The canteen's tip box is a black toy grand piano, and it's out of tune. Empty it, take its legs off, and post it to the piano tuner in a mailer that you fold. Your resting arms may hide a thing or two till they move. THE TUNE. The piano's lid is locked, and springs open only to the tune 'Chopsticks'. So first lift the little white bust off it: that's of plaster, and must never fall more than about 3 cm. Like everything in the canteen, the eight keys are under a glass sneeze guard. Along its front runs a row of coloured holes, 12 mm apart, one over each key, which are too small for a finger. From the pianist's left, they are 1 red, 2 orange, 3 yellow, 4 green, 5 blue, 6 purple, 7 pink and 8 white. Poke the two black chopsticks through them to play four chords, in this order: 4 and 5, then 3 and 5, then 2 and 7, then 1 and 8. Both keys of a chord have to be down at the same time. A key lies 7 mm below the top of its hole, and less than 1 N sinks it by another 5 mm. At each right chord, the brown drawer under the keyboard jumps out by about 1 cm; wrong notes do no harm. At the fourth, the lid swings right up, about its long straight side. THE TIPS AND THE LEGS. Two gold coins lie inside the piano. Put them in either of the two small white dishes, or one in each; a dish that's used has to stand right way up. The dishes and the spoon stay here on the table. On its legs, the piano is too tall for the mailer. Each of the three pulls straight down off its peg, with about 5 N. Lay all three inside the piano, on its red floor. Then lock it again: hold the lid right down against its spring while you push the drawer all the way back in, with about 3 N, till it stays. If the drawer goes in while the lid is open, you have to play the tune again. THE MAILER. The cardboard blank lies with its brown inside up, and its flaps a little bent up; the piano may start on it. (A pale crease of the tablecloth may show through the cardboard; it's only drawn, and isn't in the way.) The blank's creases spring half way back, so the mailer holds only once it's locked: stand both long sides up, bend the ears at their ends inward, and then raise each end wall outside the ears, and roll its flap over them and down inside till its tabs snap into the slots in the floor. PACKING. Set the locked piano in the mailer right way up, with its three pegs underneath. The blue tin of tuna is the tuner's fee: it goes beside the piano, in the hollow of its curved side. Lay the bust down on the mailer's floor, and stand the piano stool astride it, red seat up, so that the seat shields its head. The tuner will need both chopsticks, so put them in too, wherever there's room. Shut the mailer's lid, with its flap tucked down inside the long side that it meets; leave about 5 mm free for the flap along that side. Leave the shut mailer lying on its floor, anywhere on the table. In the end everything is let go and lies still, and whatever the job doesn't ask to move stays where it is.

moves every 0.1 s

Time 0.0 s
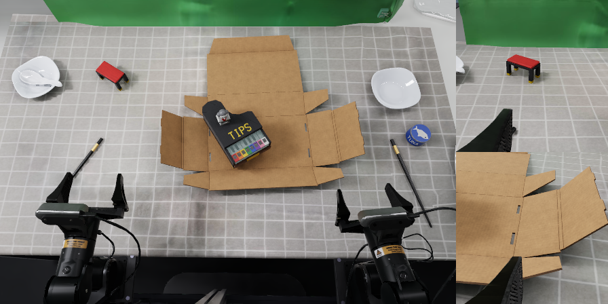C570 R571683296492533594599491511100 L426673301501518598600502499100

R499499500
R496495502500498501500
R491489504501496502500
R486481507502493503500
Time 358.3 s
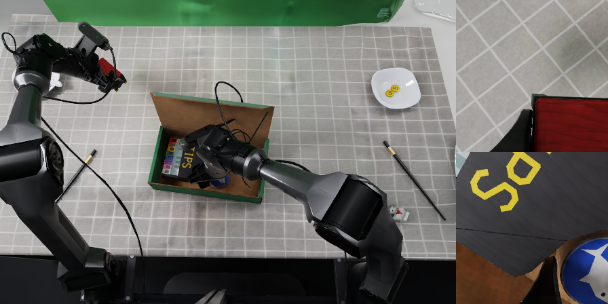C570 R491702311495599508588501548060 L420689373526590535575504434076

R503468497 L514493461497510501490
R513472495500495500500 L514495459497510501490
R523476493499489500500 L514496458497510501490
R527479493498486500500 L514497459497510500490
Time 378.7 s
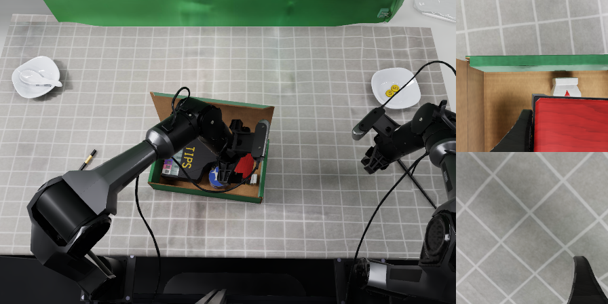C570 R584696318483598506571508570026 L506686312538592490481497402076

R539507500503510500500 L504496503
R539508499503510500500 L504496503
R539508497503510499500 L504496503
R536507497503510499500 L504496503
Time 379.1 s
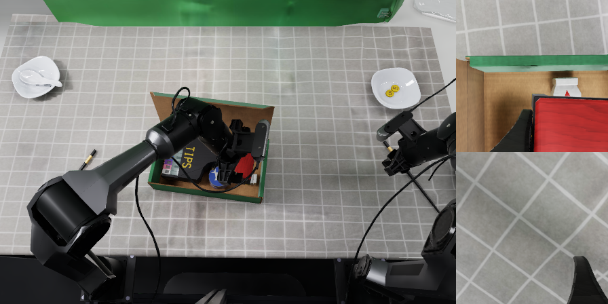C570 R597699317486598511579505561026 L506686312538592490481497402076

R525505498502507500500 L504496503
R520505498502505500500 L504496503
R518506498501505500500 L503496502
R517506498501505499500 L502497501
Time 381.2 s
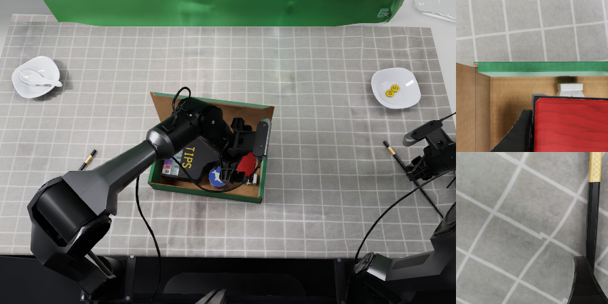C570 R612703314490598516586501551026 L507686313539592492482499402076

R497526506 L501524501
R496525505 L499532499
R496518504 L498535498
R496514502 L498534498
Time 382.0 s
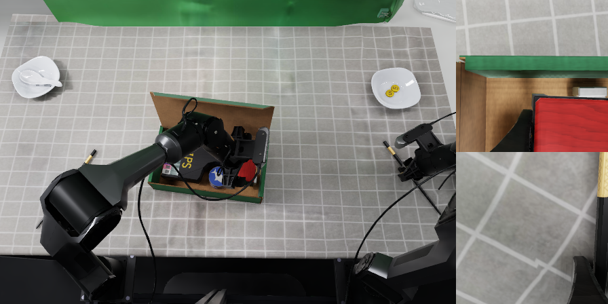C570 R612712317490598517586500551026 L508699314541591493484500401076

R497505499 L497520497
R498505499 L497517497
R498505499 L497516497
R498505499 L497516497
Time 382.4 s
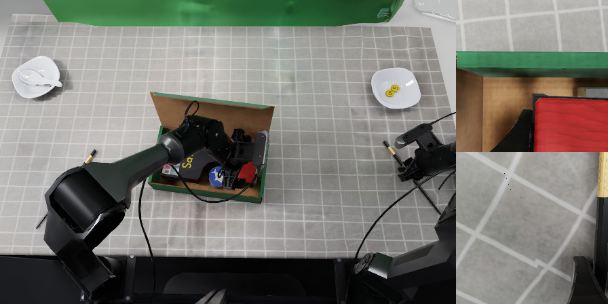C570 R612712317490598517586500551026 L508702314541591493484500401076

R498505499 L497517497
R498505499 L496517496
R498505499 L496513496
R498505499 L496510496
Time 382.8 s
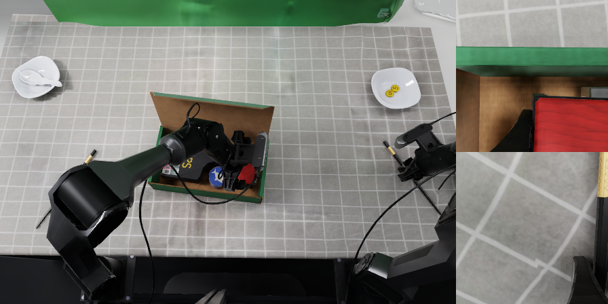C570 R612712317490598517586500551026 L508705314541591493484500401076

R498505499 L496508496
R498505499 L496508496
R498505499 L496508497
R498505499 L496508497
R498505499 L496508496
R498505499 L496507497
R498505499 L496507497
R498505499 L496507496
R498505499 L496507497
R498505499 L496507497
R498505499 L496507497
R498505499500500500473 L496508496
R498505499499500500473 L495508495
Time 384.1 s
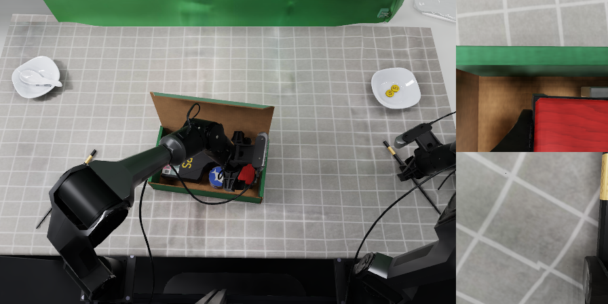C570 R611712317490598517586500551009 L508705313540591493483500401076

R499502498499500500488 L496507496
R499499498499500500494 L497506497
R499497498499500500494 L497505498
R499495498499500500494 L497505498
R499495498 L497504498
R500495499 L497505498
R500495499 L497505498
R500495499 L497505498
R500495499 L497505498
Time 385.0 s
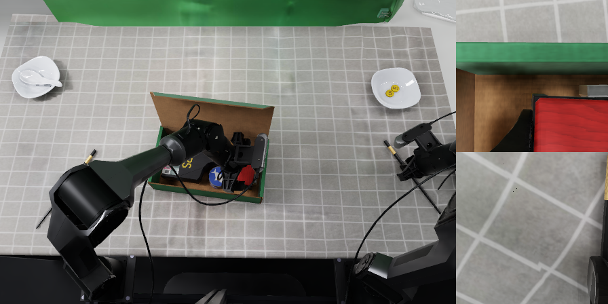C570 R611712317489598517586501551006 L507706313540591493483499401076

R500495499 L497505498
R500496500 L498504498
R500496501 L498503499
R501496502 L498503499
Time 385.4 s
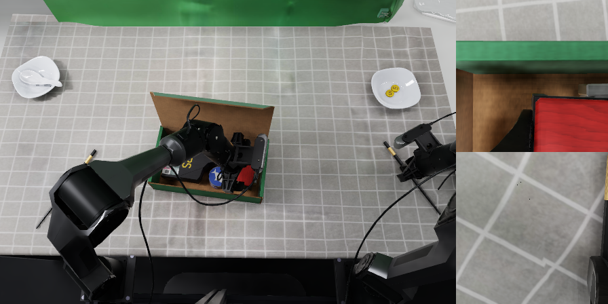C570 R611712316489598516586502551006 L507706313540591492483499402076

R501497502 L498503499
R501497502 L498503498
R501497502 L498503499
R501497502 L498503499
R501497502 L498503499
R501497502 L498503499
R501498502 L498503499
R500498501 L498503499
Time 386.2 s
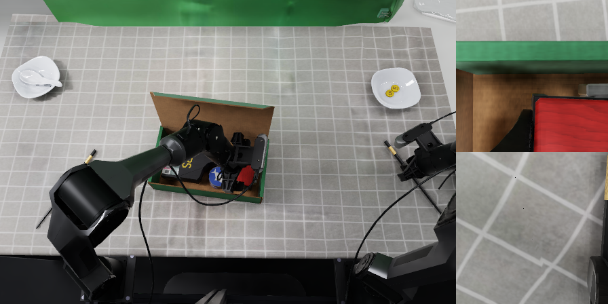C570 R611711316489598516586501551006 L507706313540591492482500402076

L498502499
L499502498
L499502498
L499502498
R500485501 L498502499499500501514
R500470501 L498502499499500501510
R500464500 L499502499499500501506
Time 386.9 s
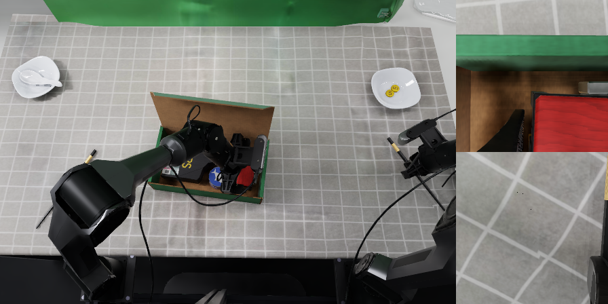C570 R611705317490598517586500551006 L507707313539592492483499402085

R485472501500498501494 L498491500
R470481501499495503494 L496483501
R460486503498493505494 L495477501
R471492502498495504494 L496478501
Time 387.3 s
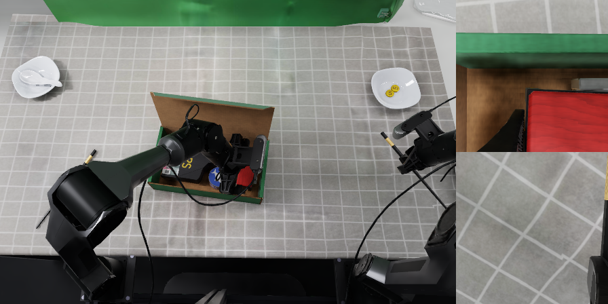C570 R603698318487598515583502556006 L506705311538592490482497402085

R470494502499495504494 L496476504
R465494503499494504494 L496473506
R457493503499493505494 L495469506
R467496501499495504494 L496474505
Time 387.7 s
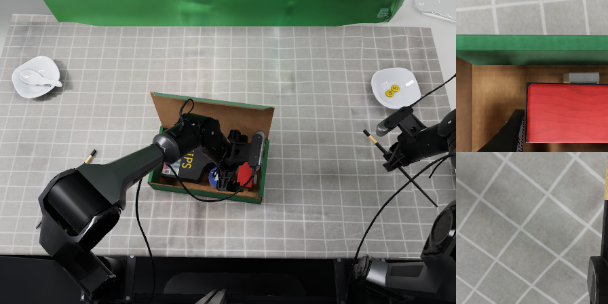C570 R594696319484598513578505562006 L505700312538592490482496402085

R467497499498495504494 L486475505503500500500
R463498497498493504494 L476474505503499501500
R456498496497491505494 L467472504503499501500
R467499495498494504494 L474479502
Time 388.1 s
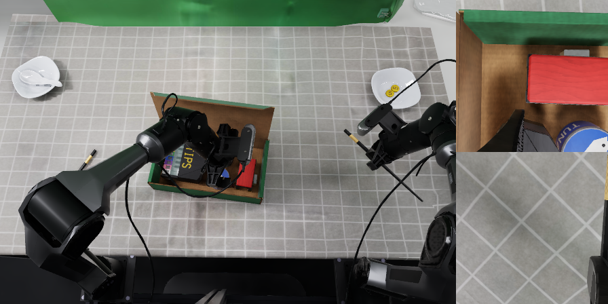C570 R581694320479597510571508569006 L498693313538592492484498401085

R466499493497494504494 L471485503502499502500
R463499492497493504494 L466488505503498504500
R456499491496490504494 L458488506503497505500
R467500493497493503494 L469489505503498503500
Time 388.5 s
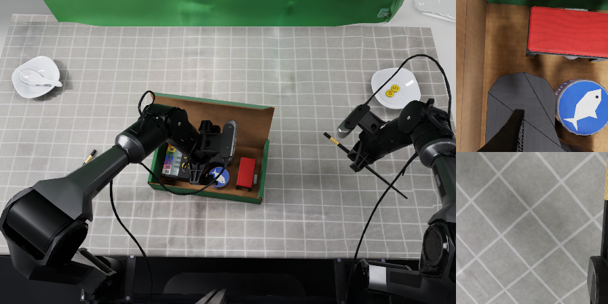C570 R571693319476597507565511575006 L489691314536593493487498401085

R467499492497493503494 L468491505502497503500
R464498491497492503494 L464492506502496504500
R457496490497489503494 L457492507502494505500
R468497493498492502494 L468493505502496504500
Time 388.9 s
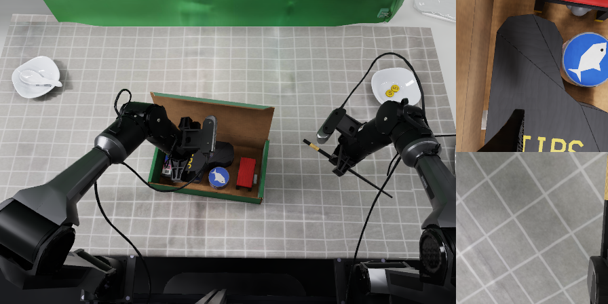C570 R558692316474597500555515582006 L477689316533594496493498400085

R469496493499492502494 L468494504501495503460
R465496492499491501494 L464495504501494503460
R458495490498488501494 L457496505501492504460
R469496493499492501494 L468496503501495504475
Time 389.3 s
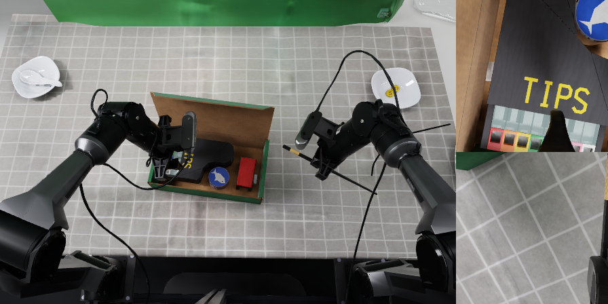C570 R548691314474596497546516587006 L468689317531595498501498400039

R470497493499491501494 L468497502501494504488
R466499492499489500494 L464497502501492504500
R459498490499487499494 L457498503501490504500
R471501493498491499494 L468497502501493504500
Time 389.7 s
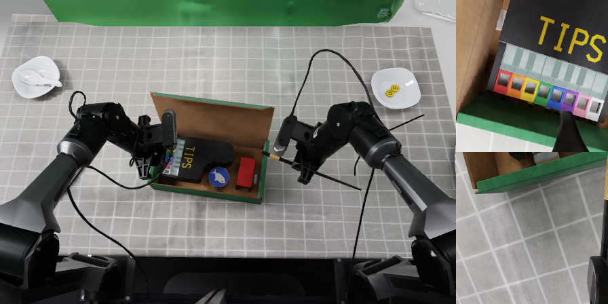C570 R535688311474596494533515593006 L455690318527596501512497401028

R472502494499491499494 L468498501501492504500
R468501494500489498494 L464499500500490504500
R460500493501486498494 L458500500500487504500
R471501495501490498494 L469498500500491503500
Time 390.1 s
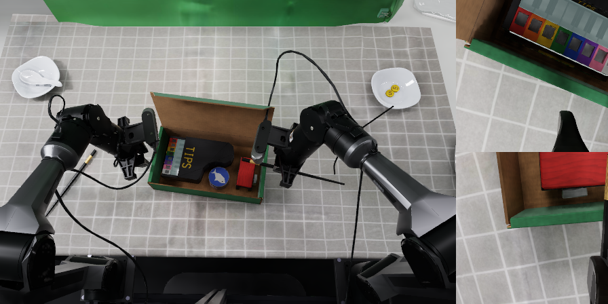C570 R526687310476597492522513597006 L446691318524597502523497403028

R471502497502491498494 L470498500501491503500
R467502499503490498494 L468499499501490503500
R459502499504487498494 L462500499500488503500
R471503499502491498494 L472499500501491503500
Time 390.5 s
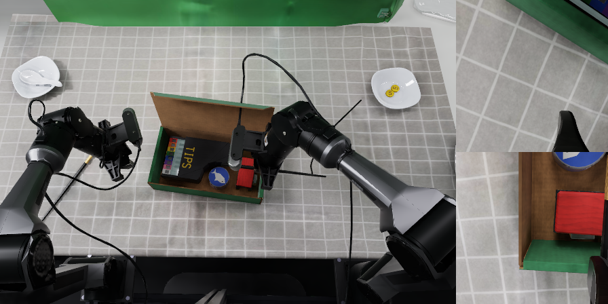C570 R513686309478597494508508599006 L435692318522597504536496407028

R470503501503492498494 L473499500501491503500
R467503503505491498494 L470500499501489503500
R460503505507489499494 L465501499501487504500
R471504503505492499494 L473499500502491503500
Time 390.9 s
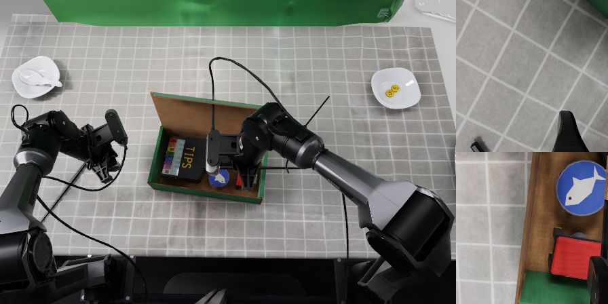C570 R503685310479598497499503600006 L428694316520598504546494411028

R470505506505493499494 L474499499502490503500
R466506509507493500494 L471500499502488503500
R460506512509491500494 L467501498502486504500
R471506508506494500494 L475500499502490503500
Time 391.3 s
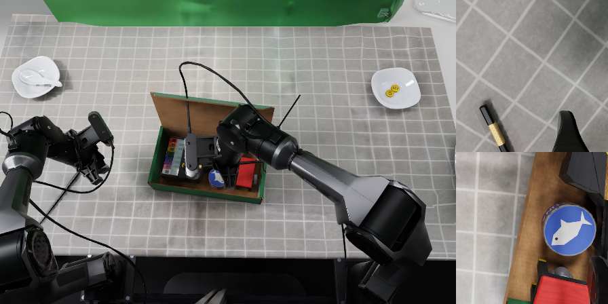C570 R493686312480598502489496599006 L420695315518598507557495418028

R471506514507495501494 L475500498502490503500
R467508519509495501494 L472501497502488503500
R462509525512494502494 L468502497501486503500
R472509517509496501494 L464503496501484504500
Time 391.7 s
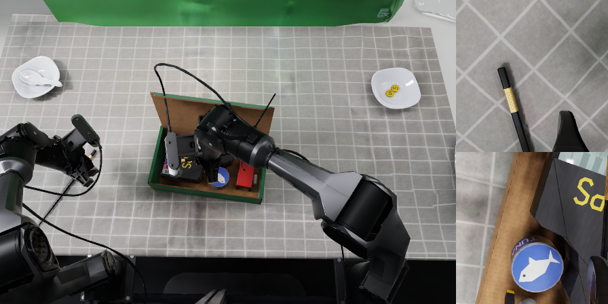C570 R482687317479597511482486597006 L411697314515598510569497427028

R485507510504498501494 L465504495501484503500
R494505505 L468505494501485503500
R496504503 L478503496501491503500
R497504502 L482503498501492502500
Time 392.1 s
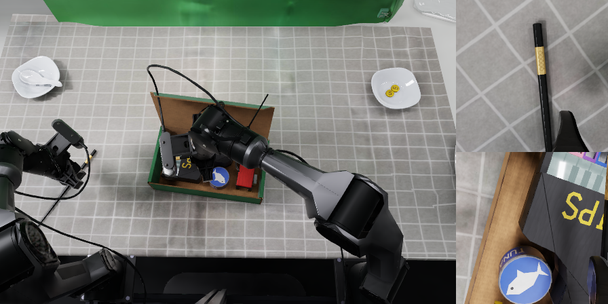C570 R480687319478597512481483597006 L403699312512598513578498438028

R497505502 L483503498501493502500
R497505502 L483504498500493502500
R497505502 L485503498501493502500
R497505502 L487502499501494502500
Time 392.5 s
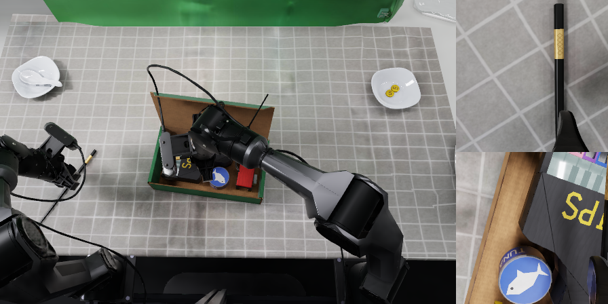C570 R480688319479597512481483597006 L399701311511599513582499443028

R497505502 L487501499501494502500
R497504502 L488501499501495502500
R498502501 L488501499501495502500
L490501500500496501500
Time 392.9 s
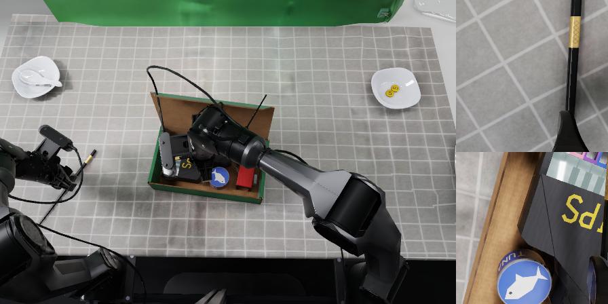C570 R479689319479597512481483597006 L396702310509599514585499447028

L493499501500497501500
L495498501
L495497502
L495497502
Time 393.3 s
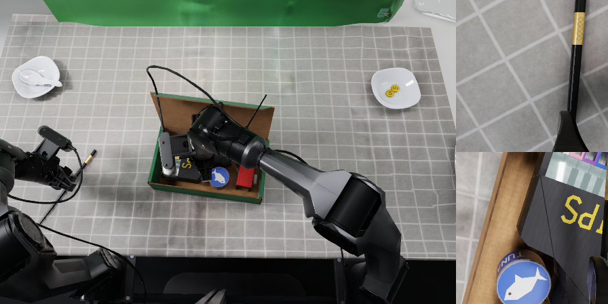C570 R479689319478597513481483597006 L396702310510599514586499448028

L495497502
L495497502
L495497502
L495497502
L496497502
L497497501
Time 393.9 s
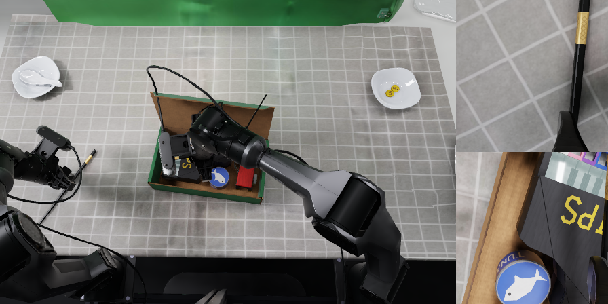C570 R479689319478597513481483597006 L395702310509599514586499449028

L497498501
L497498501
L498498501
L498498501
L498498501
L498498501
L498498501
L498498501
L498498501
hold
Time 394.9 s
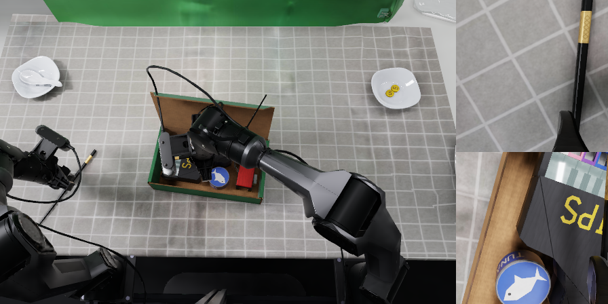C570 R479689319478597513481483597006 L395702310509599514586500449028

hold
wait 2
R499506503 L502508501
R499511505 L503515502
R499514506 L504520502
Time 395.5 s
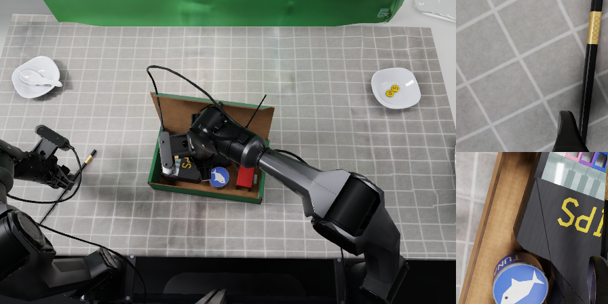C570 R479690320478597513481483597006 L394703311507599515587502450028

R500513505 L506519501
R500513503 L507516501
R500512501 L508514501
R500513500 L508514501
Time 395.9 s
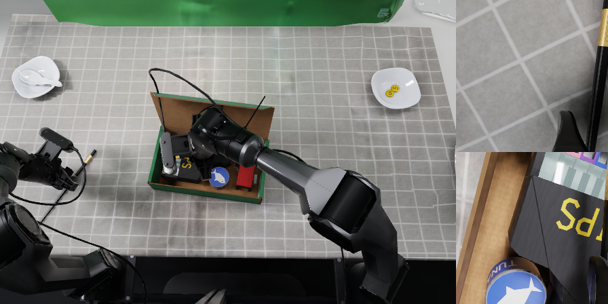C570 R478693321478597513481482597006 L394708311506599515587502451028

R501512500 L508514501
R501510500 L507511500
R500509500 L507511500
R500510500 L507511500
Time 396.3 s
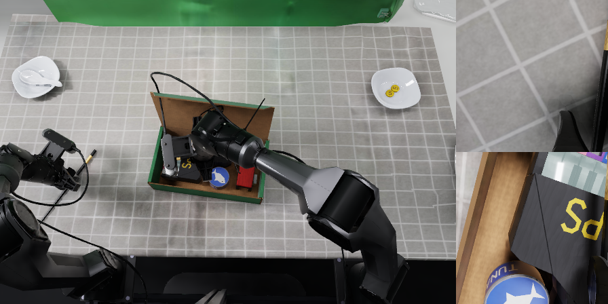C570 R479696321478597513481482597006 L394710312506599515587502451028

R500509500 L507510499
R501506499 L507507499
R501504500 L507505499
R500503500 L507505499
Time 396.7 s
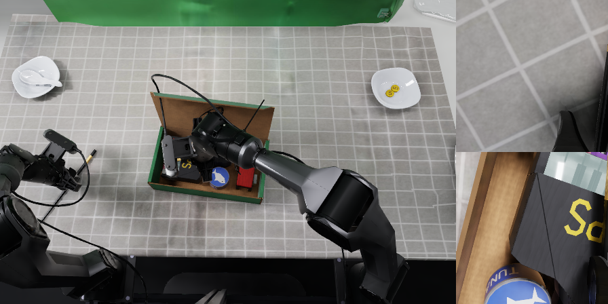C570 R479697321478597513481483597006 L394711312506599515587502450027

R500502500 L507505499
R500502500 L507505499
R500502500 L507505499
R500502500 L507505499
R500502500 L507505499
L506505498
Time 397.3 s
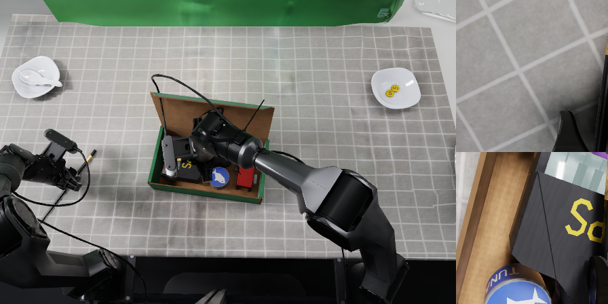C570 R479698321478597513481483597006 L394711312506599516587502450027

L505505497
L505505497
L506505497
L505505497
L505505497
L505505497
L505505497
L505505497
L505504497
R500500500501500500514 L505504497499500499473
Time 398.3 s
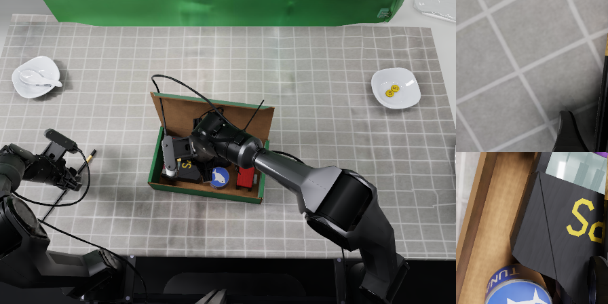C570 R479698321478597513481483597007 L395711312507599516587502450021

R500500500501500500510 L505504497499500499473
R500500500500500500506 L503503497499499499487
L501502498499500500495
L501502498499500500495
